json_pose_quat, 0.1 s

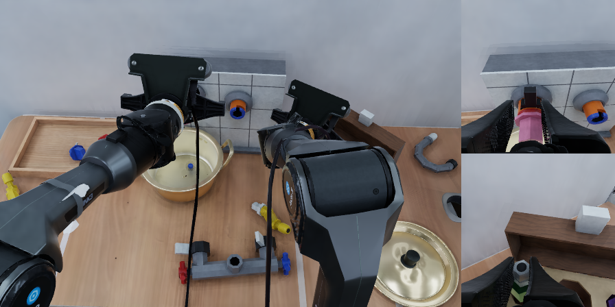R 445 -190 111, 73 -46 -51, -53 -85 1, 16. L 401 79 220, 89 -2 -45, -3 -100 -1, 28. Camera -133 -41 702, 64 4 -77, 6 -100 0
{"right": {"position": [0.445, -0.190, 0.111], "rotation": [0.140, 0.837, -0.237, 0.474], "gripper": 0.016}, "left": {"position": [0.401, 0.079, 0.220], "rotation": [0.001, 0.852, -0.015, 0.523], "gripper": 0.028}}

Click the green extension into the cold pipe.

{"right": {"position": [0.445, -0.190, 0.119], "rotation": [0.139, 0.834, -0.241, 0.476], "gripper": 0.000}, "left": {"gripper": 0.030}}
